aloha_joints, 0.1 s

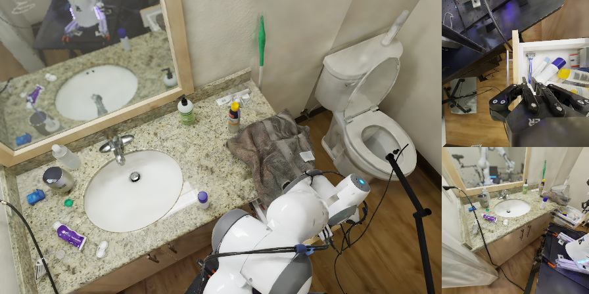R joints -63 26 -38 -122 17 122 6, 476 -88 0, -33 4 -94, 48 87 -13, 19. Camera 99 64 1143, 37 27 -89, 59 -81 -1
[-1.104, 0.451, -0.656, -2.123, 0.298, 2.130, 0.109, 0.21]

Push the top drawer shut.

[-1.274, 0.504, -0.650, -2.018, 0.342, 2.055, -0.095, 0.00]
